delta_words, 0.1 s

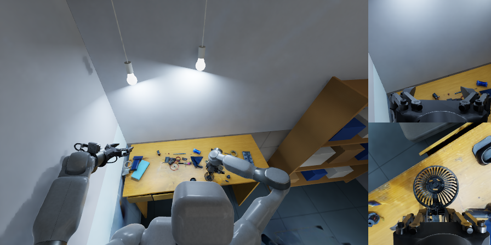R 228 1155 585, 6 98 16, -92 -1 39, 34. L -315 694 503, 24 59 77, 96 -3 -27, 89. Camera 1212, 1 71 70, 100 -1 0

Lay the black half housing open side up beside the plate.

R left 4 up 15 near 4 tipaway 2 ccw 1 tipleft 6 close 11
